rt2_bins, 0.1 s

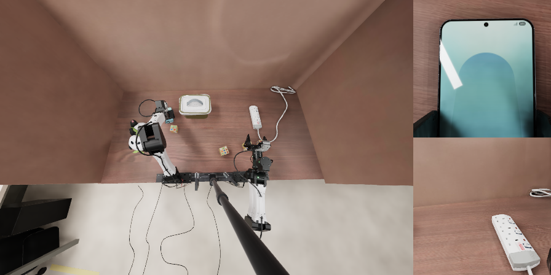R 246 -276 189, 99 -11 -4, -11 -99 -9, 96. L 500 357 19, 47 11 -87, 21 -98 -1, 70. Camera 26 45 891, 30 -1 -95, -1 -100 0

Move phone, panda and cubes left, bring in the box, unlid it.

0 128 128 128 128 128 128 1 128 128 127 128 128 128 118
